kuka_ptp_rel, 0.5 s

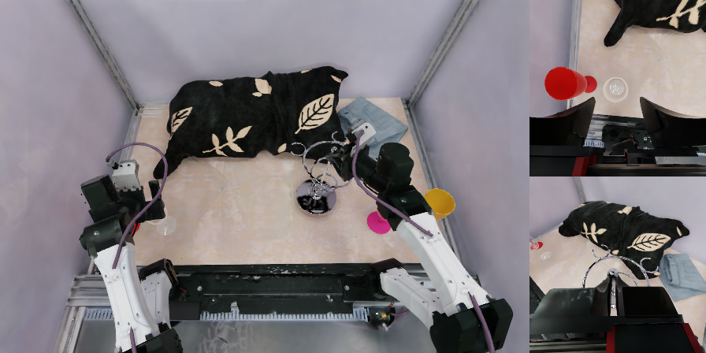R joints 15 52 45 -7 -23 -6, 297 -164 279, 76 61 -22, 62 -78 -2, 6. L joints 25 38 50 -55 15 12, 190 352 209, 74 7 -67, 10 -100 0, 89. Camera -155 -8 959, 50 3 -87, 0 -100 -3

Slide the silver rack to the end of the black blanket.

R: PTP_REL {A1 0.24, A2 -0.08, A3 0.29, A4 -0.33, A5 0.25, A6 0.03}
R: GRIP(0.0)
L: GRIP(89.0)
